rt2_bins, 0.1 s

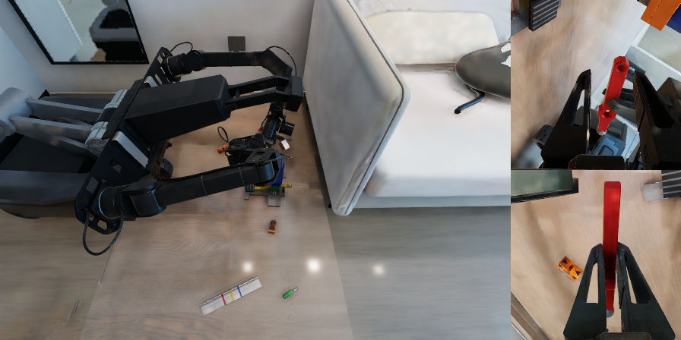R 224 11 156, 14 39 -91, -28 -87 -41, 10. L 277 42 144, -27 -86 -43, 25 -49 84, 30. Camera 287 -663 980, -2 61 -79, 100 5 1

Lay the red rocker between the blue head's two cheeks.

0 129 127 128 127 128 127 255 126 126 130 126 125 124 183
